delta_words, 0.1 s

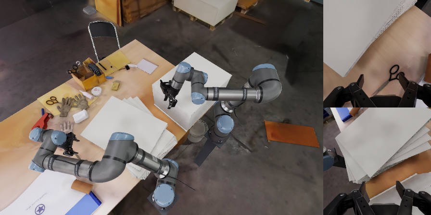R 39 1022 650, -30 92 -25, -31 15 94, 76. L -581 1189 401, 36 93 7, 11 3 -99, 85. Camera 1351, 0 85 52, 100 0 0

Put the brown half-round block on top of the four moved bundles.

R right 68 up 38 away 90 tipaway 0 close 1 L right 14 down 19 near 96 tipnear 2 cw 9 tipleft 9 open 1
